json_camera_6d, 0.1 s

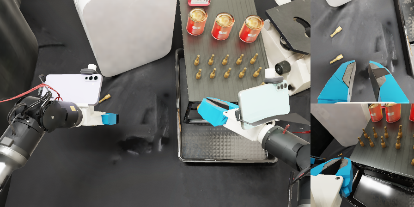R 133 -2 726, -50 -39 77, 86 -13 49, 6. L -133 41 814, 29 6 96, 95 7 -29, 26. Camera 886, 2 -40 -92
{"right": {"position": [0.133, -0.002, 0.726], "rotation": [0.097, -0.910, -0.403, 0.860, -0.127, 0.494], "gripper": 0.006}, "left": {"position": [-0.133, 0.041, 0.814], "rotation": [0.084, -0.996, 0.040, 0.955, 0.068, -0.290], "gripper": 0.026}}

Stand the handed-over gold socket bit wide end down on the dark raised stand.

{"right": {"position": [0.160, -0.012, 0.725], "rotation": [0.072, -0.898, -0.435, 0.895, -0.135, 0.426], "gripper": 0.000}, "left": {"position": [-0.161, 0.044, 0.851], "rotation": [-0.065, -0.978, 0.200, 0.978, -0.103, -0.184], "gripper": 0.026}}
